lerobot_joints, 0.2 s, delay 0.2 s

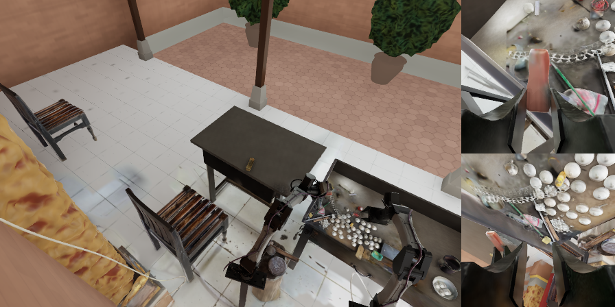R joints 3 108 98 -58 -7 87, 440 -233 164, 38 15 -91, -92 -9 -39, 30. L joints -23 134 107 1 34 34, 556 -14 124, 46 -81 -36, -88 -37 -30, 27. Camera -433 259 1379, 66 21 -72, 30 -95 0
{"right_j1.pos": 2.7, "right_j2.pos": 107.8, "right_j3.pos": 98.2, "right_j4.pos": -57.6, "right_j5.pos": -7.2, "right_j6.pos": 87.1, "right_grip.pos": 35, "left_j1.pos": -23.1, "left_j2.pos": 133.6, "left_j3.pos": 106.8, "left_j4.pos": 1.1, "left_j5.pos": 34.1, "left_j6.pos": 34.2, "left_grip.pos": 31}

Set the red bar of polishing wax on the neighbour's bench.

{"right_j1.pos": -4.6, "right_j2.pos": 100.6, "right_j3.pos": 86.7, "right_j4.pos": -52.9, "right_j5.pos": -8.4, "right_j6.pos": 81.6, "right_grip.pos": 24, "left_j1.pos": -18.4, "left_j2.pos": 130.6, "left_j3.pos": 105.5, "left_j4.pos": 1.9, "left_j5.pos": 31.2, "left_j6.pos": 28.3, "left_grip.pos": 0}
